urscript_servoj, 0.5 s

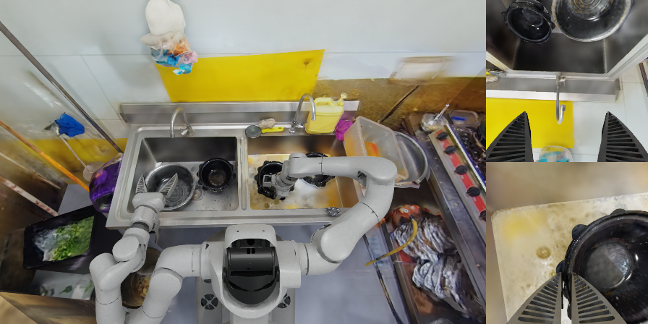R joints 54 -55 -119 -133 69 -66 9, 394 -157 131, 11 7 -99, 99 -13 10, 12. L joints 88 24 -104 -167 34 -72 -44, 326 337 464, 93 0 -37, -1 100 -4, 119. Camera -133 26 1339, 51 -1 -86, -1 -100 1
servoj([0.9498, -0.9640, -2.0809, -2.3167, 1.2028, -1.1521, 0.1499]) # right
rq_move(230) # right
servoj([1.5284, 0.4109, -1.8111, -2.9077, 0.5880, -1.2514, -0.7669]) # left
rq_move(2) # left

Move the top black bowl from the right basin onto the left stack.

servoj([1.0022, -0.9696, -2.0998, -2.3430, 1.2500, -1.1559, 0.1330]) # right
rq_move(255) # right
rq_move(3) # left
